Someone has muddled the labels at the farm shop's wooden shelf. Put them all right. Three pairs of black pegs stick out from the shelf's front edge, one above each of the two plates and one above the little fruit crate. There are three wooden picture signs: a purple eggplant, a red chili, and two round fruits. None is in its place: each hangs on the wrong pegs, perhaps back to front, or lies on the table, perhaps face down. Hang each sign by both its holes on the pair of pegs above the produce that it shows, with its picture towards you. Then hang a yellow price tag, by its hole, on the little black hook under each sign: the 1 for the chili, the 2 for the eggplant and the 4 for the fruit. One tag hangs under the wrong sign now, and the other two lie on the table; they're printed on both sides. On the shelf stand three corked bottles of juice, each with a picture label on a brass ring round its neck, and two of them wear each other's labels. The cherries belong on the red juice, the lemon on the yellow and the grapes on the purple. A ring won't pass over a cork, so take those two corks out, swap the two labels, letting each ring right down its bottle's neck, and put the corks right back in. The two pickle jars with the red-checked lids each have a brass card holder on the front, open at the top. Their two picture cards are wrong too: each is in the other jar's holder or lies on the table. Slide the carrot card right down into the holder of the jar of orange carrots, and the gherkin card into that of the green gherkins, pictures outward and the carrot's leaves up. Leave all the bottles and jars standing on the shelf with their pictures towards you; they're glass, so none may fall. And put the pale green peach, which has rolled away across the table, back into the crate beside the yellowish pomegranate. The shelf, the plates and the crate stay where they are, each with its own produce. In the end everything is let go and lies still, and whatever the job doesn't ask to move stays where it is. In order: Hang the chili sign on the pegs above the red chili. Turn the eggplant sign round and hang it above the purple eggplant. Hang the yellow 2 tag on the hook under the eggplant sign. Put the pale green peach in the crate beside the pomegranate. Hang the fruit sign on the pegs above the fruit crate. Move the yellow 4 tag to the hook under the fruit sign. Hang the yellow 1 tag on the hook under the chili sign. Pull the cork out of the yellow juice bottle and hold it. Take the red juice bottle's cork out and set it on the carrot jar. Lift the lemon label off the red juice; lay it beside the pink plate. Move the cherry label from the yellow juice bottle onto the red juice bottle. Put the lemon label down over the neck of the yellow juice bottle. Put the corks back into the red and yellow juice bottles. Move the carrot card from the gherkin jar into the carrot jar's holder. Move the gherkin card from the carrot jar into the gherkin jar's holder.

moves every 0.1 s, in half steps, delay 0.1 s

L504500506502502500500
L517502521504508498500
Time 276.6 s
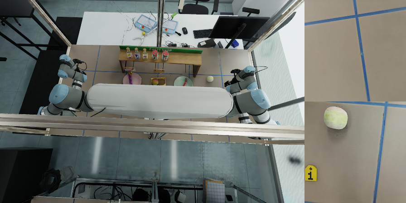C573 R697829386496600495600504506088 L306828417496600497598503480088

L538504546508516494500
L566506573513528489500
L597506599519540483500
L630506620523552479500
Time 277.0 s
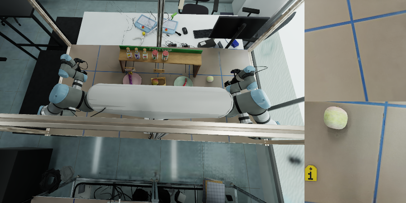C573 R697829386496600495600504506088 L311828423499600501596502473088

L663504632527562475500
L693502637531572470500
L719498631532580466500
L742494618532586462500
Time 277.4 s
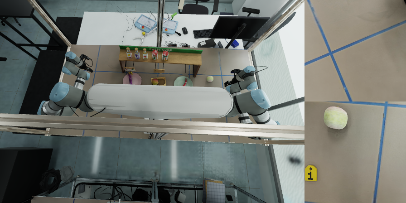C573 R697829386496600495600504506088 L330829439511599512586496449088

L690494583525568471500
L702490566524570469500
L709488548522574469500
L728486533524582465500
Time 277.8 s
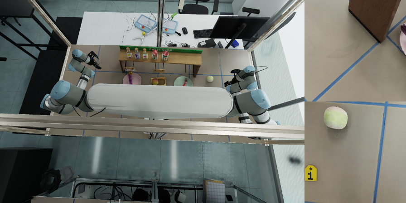C573 R697829386496600495600504506088 L355828449529594516565493424088

L741482516526588463500
L738480496524590463500
L723480477524588463500
L700482464522582465500
